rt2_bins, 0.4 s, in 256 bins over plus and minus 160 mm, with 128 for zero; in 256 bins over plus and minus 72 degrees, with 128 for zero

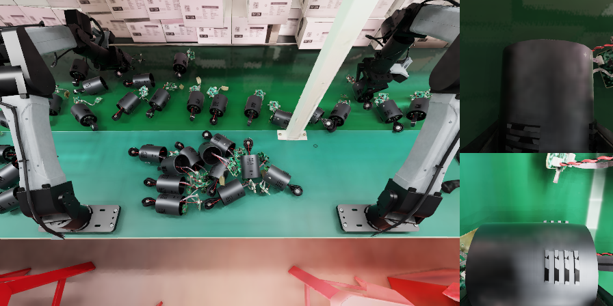R 454 -490 47, 5 -3 -100, -100 0 -5, 66. L 614 450 21, 55 -15 -82, 0 -98 19, 54. Camera -84 -5 560, 46 0 -89, 0 -100 0

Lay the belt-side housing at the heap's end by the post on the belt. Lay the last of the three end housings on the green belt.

0 131 133 135 129 126 129 96 129 127 128 128 128 128 129
